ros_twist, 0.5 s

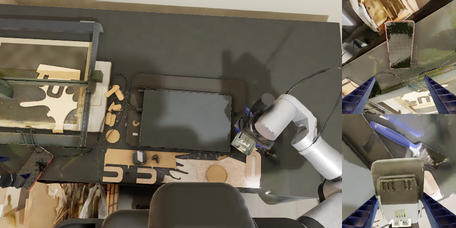R 299 -268 104, 0 0 -100, -61 -79 1, 75. L 194 554 127, 14 -9 -99, 54 84 0, 97. Camera 158 15 1105, 23 0 -97, -1 -100 0

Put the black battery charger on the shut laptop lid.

right_twist: {linear: {x: 0.047, y: 0.120, z: -0.010}, angular: {x: 0.01, y: 0.00, z: 0.01}}
right_gripper: {position: 0.060}
left_twist: {linear: {x: 0.000, y: 0.000, z: 0.000}, angular: {x: 0.00, y: 0.00, z: 0.00}}
left_gripper: {position: 0.098}
